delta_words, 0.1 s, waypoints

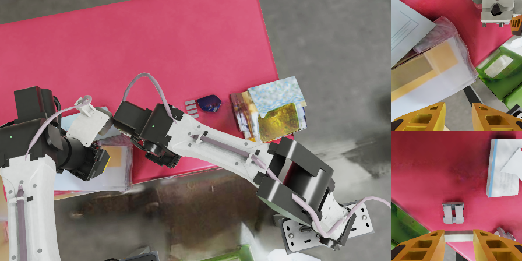R -54 906 136, 1 100 0, 47 0 88, 24. L -207 804 104, 25 97 5, 87 -20 -45, 22. Camera 959, 0 98 19, 100 0 0

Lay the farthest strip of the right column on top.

R down 1 near 4 ccw 1 close 6 L right 0 tipaway 0 open 1
